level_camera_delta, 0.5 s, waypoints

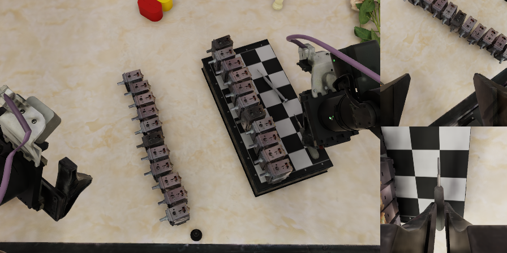R 206 676 272, -25 91 34, 94 14 32, 12. L -208 547 184, 50 58 64, 79 0 -61, 90. Camera 752, -3 92 40, 100 3 0

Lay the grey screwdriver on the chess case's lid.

R499494503502499501488 L500500500500500500501
